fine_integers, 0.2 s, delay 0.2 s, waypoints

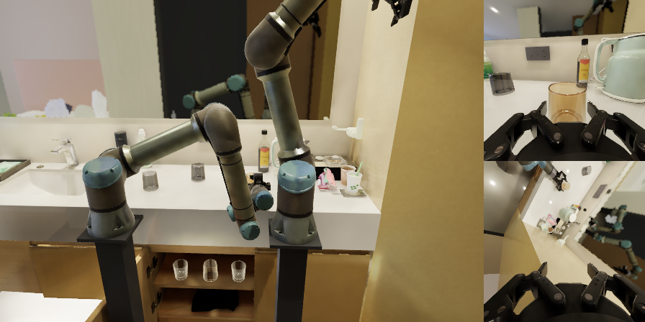R 276 -603 1254, 70 -11 -71, 63 55 54, 88. L 532 -166 513, 97 16 -17, 16 -99 0, 88. Camera -884 -186 1156, 94 5 -35, 5 -100 0
27627,-60290,125447,11712,20720,3426,8760,53195,-16649,51301,-23190,-1911,-19479,8760

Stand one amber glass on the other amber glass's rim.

27674,-60298,125406,11777,20686,3442,8760,53693,-16540,51136,-23184,-1941,-19457,5021
